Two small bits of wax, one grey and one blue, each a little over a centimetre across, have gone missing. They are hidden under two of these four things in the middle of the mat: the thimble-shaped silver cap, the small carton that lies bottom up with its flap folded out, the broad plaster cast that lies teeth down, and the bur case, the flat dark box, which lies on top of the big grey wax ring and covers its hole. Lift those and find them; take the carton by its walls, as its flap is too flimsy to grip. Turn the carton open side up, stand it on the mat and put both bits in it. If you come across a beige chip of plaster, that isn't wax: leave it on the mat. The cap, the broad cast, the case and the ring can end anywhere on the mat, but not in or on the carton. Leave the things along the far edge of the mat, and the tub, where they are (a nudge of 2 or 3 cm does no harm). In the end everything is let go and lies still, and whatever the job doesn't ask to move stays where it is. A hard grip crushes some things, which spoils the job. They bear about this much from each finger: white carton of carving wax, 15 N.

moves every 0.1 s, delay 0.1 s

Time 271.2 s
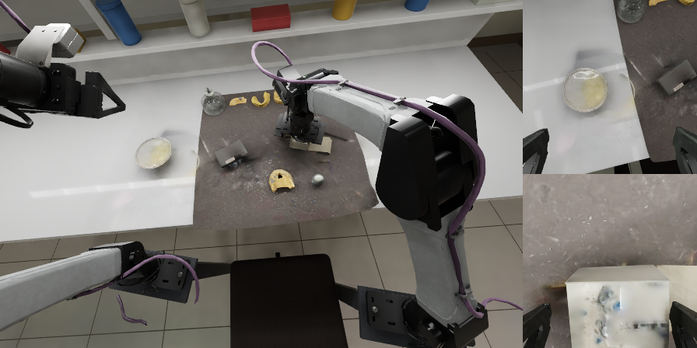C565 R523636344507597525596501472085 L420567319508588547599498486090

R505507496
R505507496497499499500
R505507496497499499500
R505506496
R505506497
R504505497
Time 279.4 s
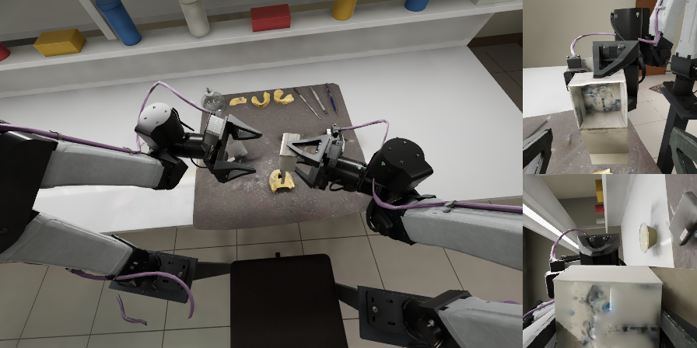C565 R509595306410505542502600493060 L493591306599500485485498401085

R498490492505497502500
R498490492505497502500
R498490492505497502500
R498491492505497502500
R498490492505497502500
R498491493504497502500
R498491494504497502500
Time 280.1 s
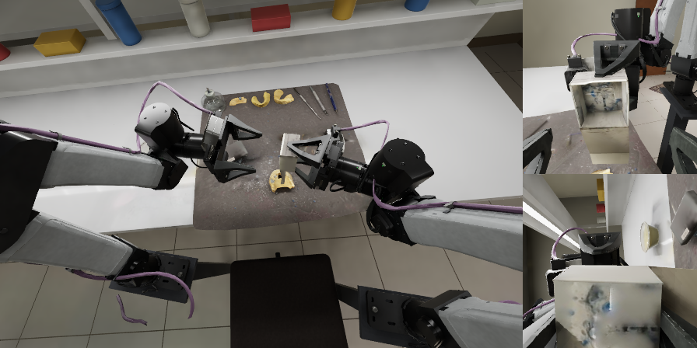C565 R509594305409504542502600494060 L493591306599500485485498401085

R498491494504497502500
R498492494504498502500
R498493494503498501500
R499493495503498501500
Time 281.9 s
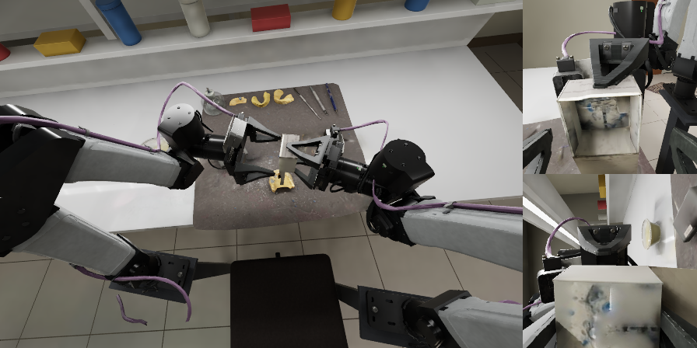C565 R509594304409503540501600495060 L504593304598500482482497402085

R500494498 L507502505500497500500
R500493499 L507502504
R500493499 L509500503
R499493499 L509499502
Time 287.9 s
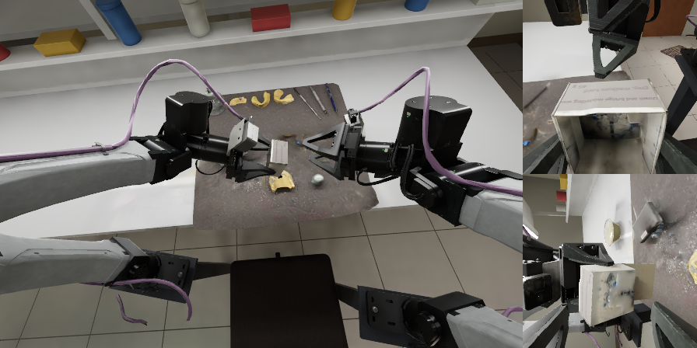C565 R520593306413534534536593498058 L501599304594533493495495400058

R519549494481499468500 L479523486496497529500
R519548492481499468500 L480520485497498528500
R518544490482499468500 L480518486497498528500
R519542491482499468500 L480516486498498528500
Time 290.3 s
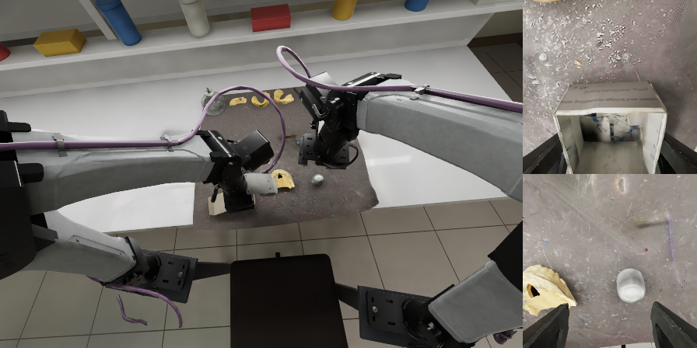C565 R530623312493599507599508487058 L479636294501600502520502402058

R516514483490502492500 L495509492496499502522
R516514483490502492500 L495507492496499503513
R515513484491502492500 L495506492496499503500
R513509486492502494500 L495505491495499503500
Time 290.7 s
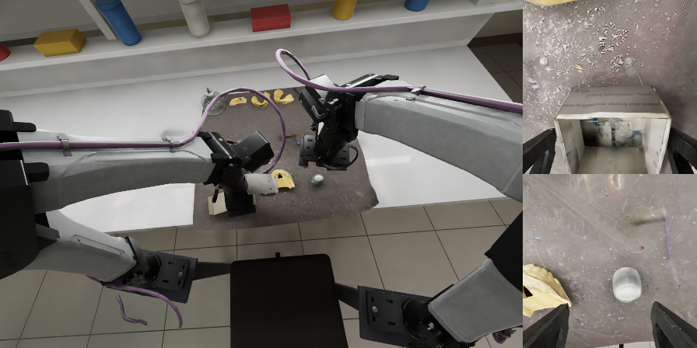C565 R531624311496600505599505487058 L479637295502600503521502402079

R509505489495502496500 L495505491495499502500
R507502493496502497500 L496490491495499502500
R506502494497502498500 L496475491495499502500
R505501494497502498500 L496473492496499502500
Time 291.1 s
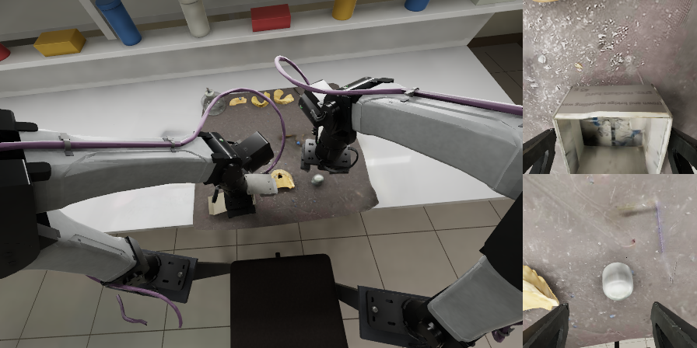C565 R533626309499600501599502486058 L478636294501600502521502402079

R505501495497502498500 L497462494497498500500
R505501495497502498500 L494456494497497500500
R505501495497502498500 L491456493496497501500
R504501495497502499500 L480463499497491500500
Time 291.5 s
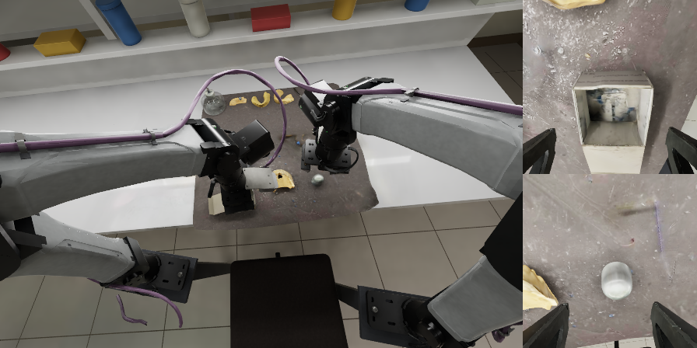C565 R533626309499600501599501486058 L479627295501600503521502402079

R504501495497502499500 L466473503497484500500
R504501496 L464482503496483500500
R503501496 L461488504497481499500
R503501496 L459492503496481499500
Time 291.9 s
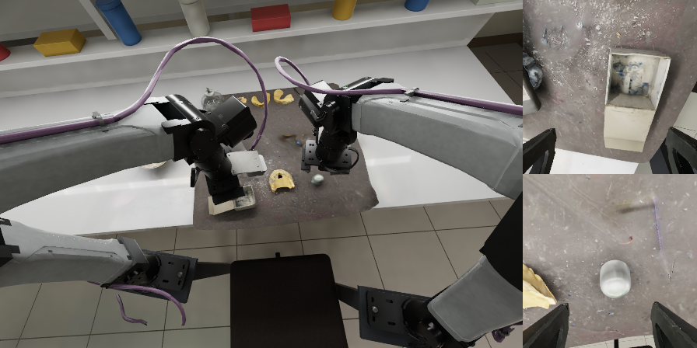C565 R533626309499600500599501486058 L472618299504600505533504406079

R503501497 L464495502496483499500
R503501497 L465493504497482498500
R503501496 L465493505498482497500
R502501496 L469494503498484497500
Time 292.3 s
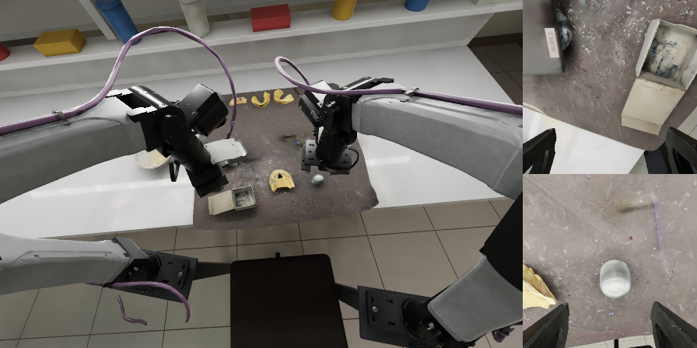C565 R533626309499600500599501486058 L461616304504600507550504414079

R502501497 L467493504498483497500
R503501497 L467493505498482496500
R503501497 L470494503497483496500
R502501497 L470494503497482495500
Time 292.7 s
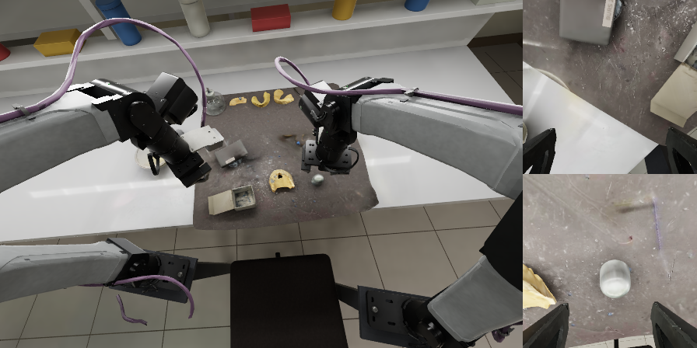C565 R533626309499600500599501486058 L449613309504599511566506425079

R502501497 L470494504497482494500
R503501497 L474494503498484494500
R503501497 L476492503499485494500
R502501497 L482491503499487494500
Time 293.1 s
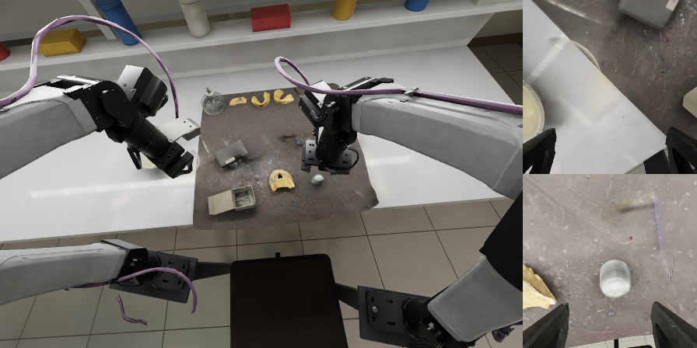C565 R533626309499600500599501486058 L438613313503599512579505439079

R502501497 L483491504499487494500
R502501497 L486490505500489494500
R503501497 L490490505500491494500
R503501497 L493492504500492494500
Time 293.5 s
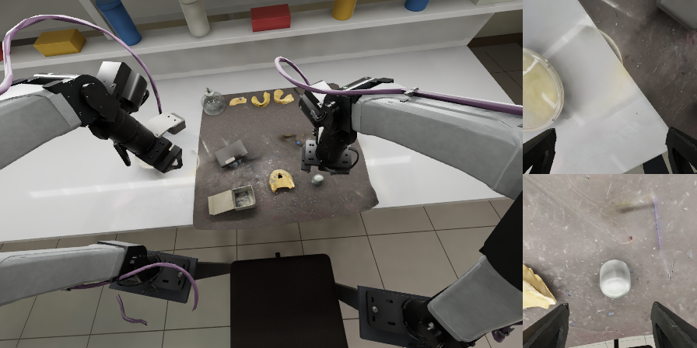C565 R533626309499600500599501486058 L431611315503599514586504449079

R502500497 L495493503499493494500
R501500497 L497494502499494494500
R501500497 L498494502499494495500
R502500498 L498494502499494495500
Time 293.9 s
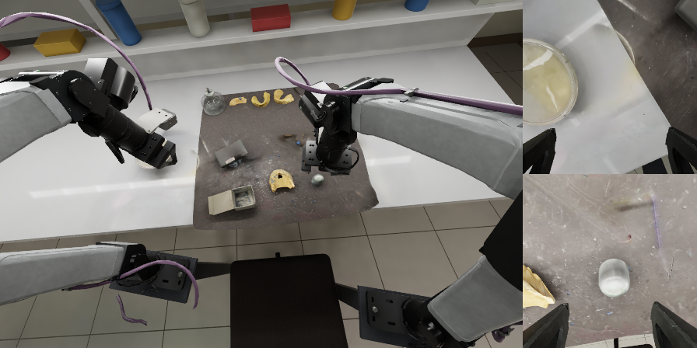C565 R533626308500600500599500486058 L427610317504599515589504455079

R502500498 L497495502499494495500
R501501498 L499496501499495495500
L501497500498497495500
L504497499498498495500
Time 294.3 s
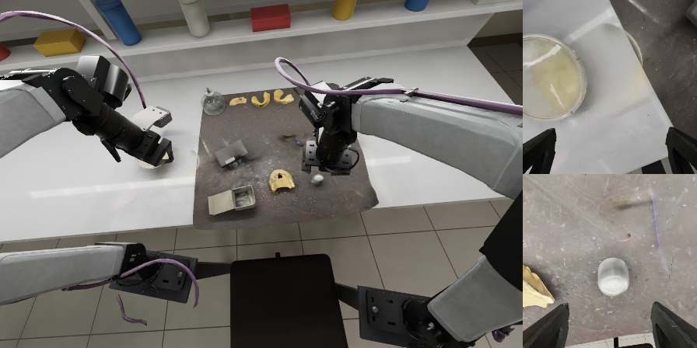C565 R533626308500600499599500485058 L425610317503599516591504459079

L504497499498498495500
L505497499498499495500
L505497498498499495500
L505497498498499495500
L504497498498499496500
L504497498498499496500
L504497498498499496500
L504497498498499496500
L504497498498499496500
L504498499498499496500
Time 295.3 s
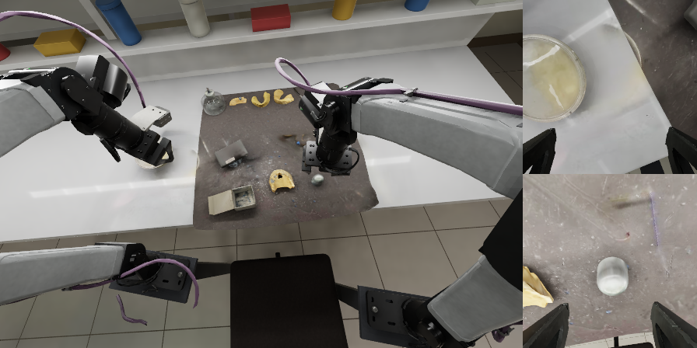C565 R533626308500600499599500485058 L425609318505599516591503459079

L503499499498499497500
L502500499
hold
hold
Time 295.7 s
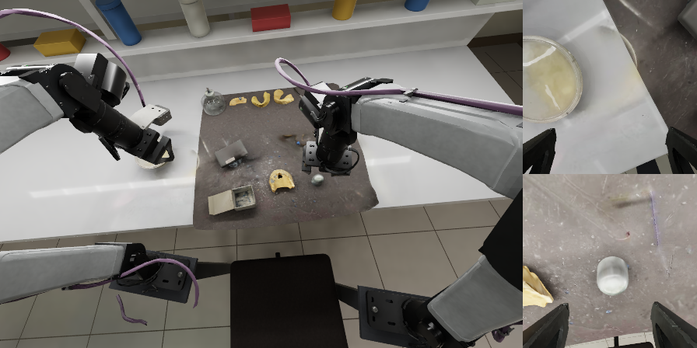C565 R533626308500600499599500485058 L426609318507599515591500459079

hold
hold
R501511500
R502522499
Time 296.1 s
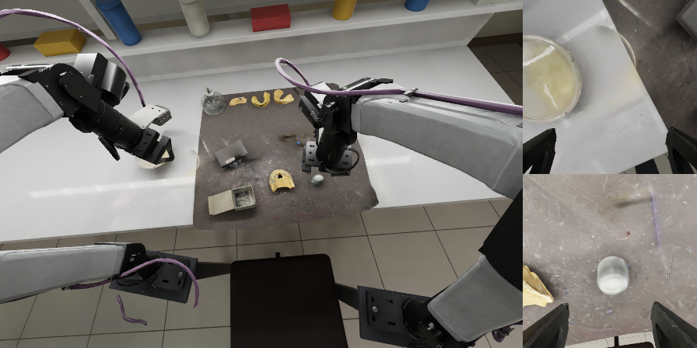C565 R533626307500600498599500485058 L426609317507599515592499460079

R501529500
R499530505
R496522510505499502500
R495516512506499502500
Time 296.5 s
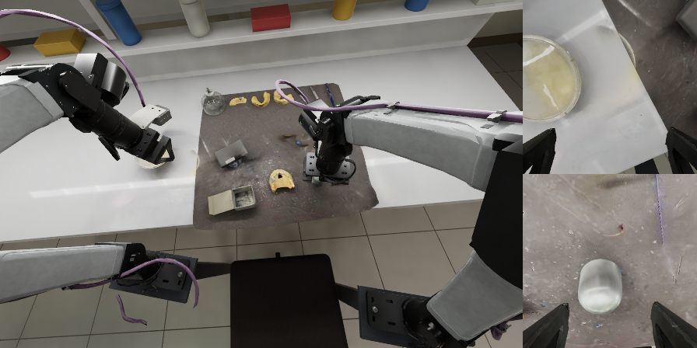C565 R535635304502600494599497485058 L426609317508599515592499460079

R495511512506500502500
R496510511505500502500
R497507510504500501495
R497504509504500501495
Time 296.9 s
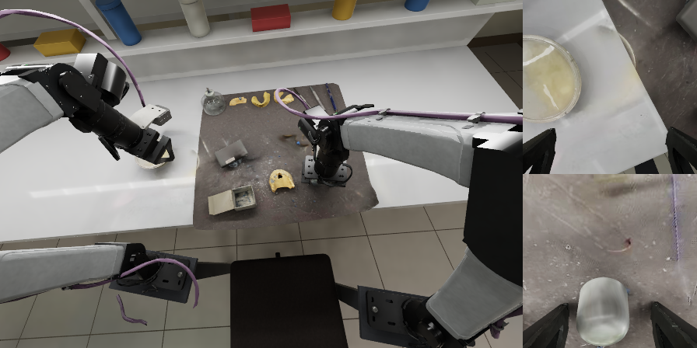C565 R535639305501600496599498485058 L426609317508599515592499460079

R498502508503500501494
R498502507503500501494
R499502507503499500494
R499502506503499500494
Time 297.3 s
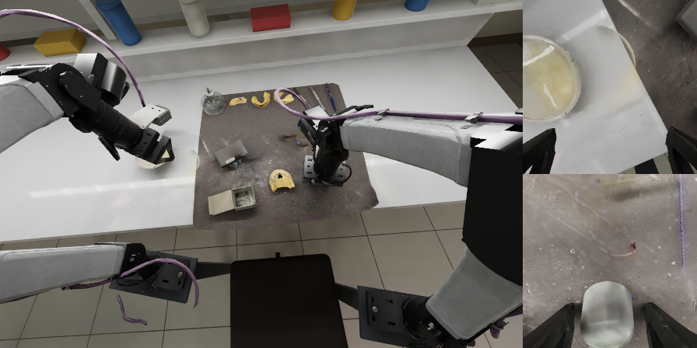C565 R534640305500600497599499485049 L426609317508599515592499460079

R500502506503500500494
R500502505502499500494
R501502505502500499494
R501501505502500499494
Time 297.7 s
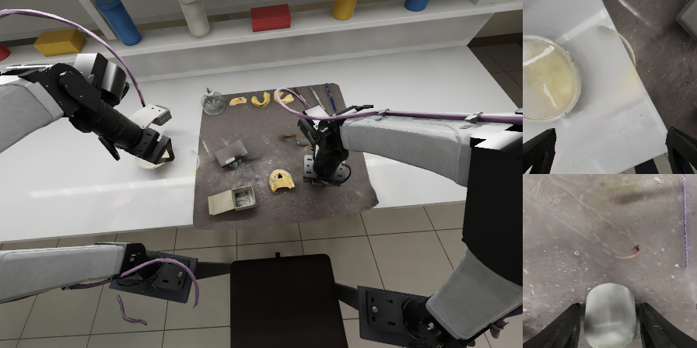C565 R534640306499600497599500485041 L426609317508599515592499460079

R501501505502500499494
R501502505502500499494
R501502505502500499494
R501501505502500499494
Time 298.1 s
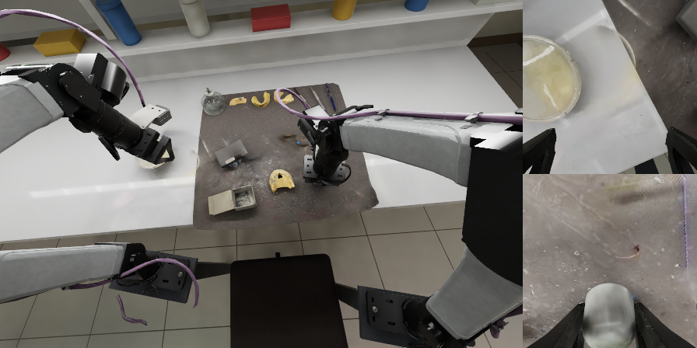C565 R534640306499600497599500485034 L426609317508599515592499460079

R501501505502499499495
R501502505502500499495
R501488505502500499507
R501474505
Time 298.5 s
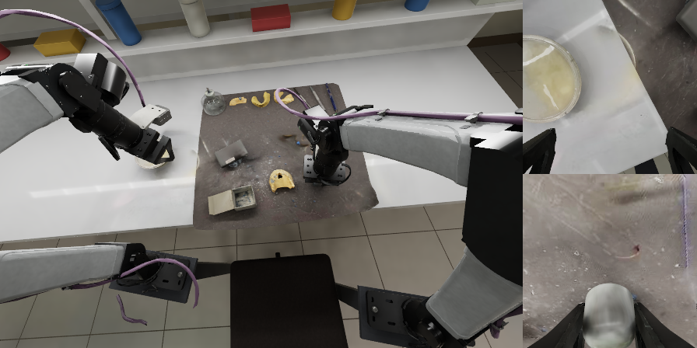C565 R534640306499600497599500485033 L426609317508599515592499460079

R503459505
R503447508504499500500
R517454514505499500500
R531466517505499500500
